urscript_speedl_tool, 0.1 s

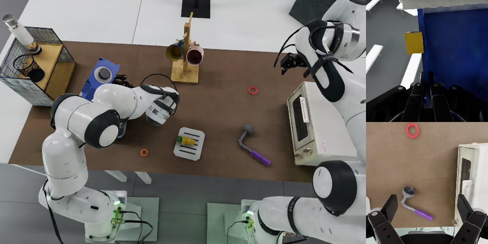R 465 726 548, -4 100 2, 99 4 -14, 87. L -338 785 566, -77 -59 22, -27 -1 -96, 7. Camera 1045, 1 91 41, 100 -1 0

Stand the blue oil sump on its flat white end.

speedl(in_tool([0.000, 0.000, 0.000, 0.00, 0.00, 0.00]), a=5) # right
rq_move(2) # right
speedl(in_tool([-0.041, -0.025, -0.090, 0.14, 0.61, -0.03]), a=5) # left
rq_move(254) # left
